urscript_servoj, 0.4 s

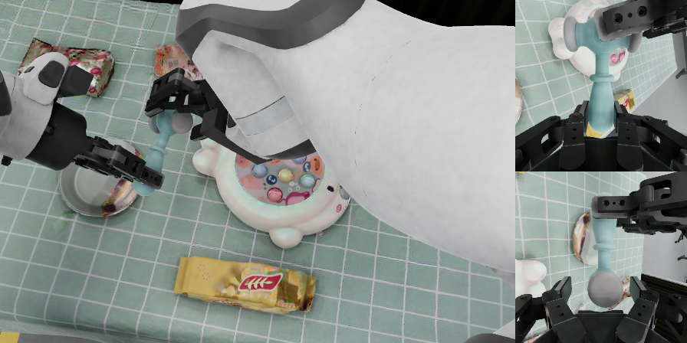R joints 14 15 19 -127 70 145 106, 459 151 173, -4 70 -71, -3 71 70, 69. L joints 4 -6 5 -155 -57 125 21, 376 176 158, 4 -70 -71, -23 -70 68, 27. Camera 115 -31 840, 40 8 -91, 19 -98 0
servoj([0.2523, 0.2690, 0.3361, -2.2153, 1.2215, 2.5241, 1.8467]) # right
rq_move(48) # right
servoj([0.0758, -0.1114, 0.0925, -2.7050, -1.0033, 2.1766, 0.3741]) # left
rq_move(173) # left

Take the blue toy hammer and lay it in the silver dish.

servoj([0.2470, 0.2725, 0.3380, -2.2159, 1.2354, 2.5203, 1.8314]) # right
rq_move(0) # right
servoj([0.0740, -0.1139, 0.0841, -2.7053, -1.0026, 2.1739, 0.3686]) # left
rq_move(255) # left
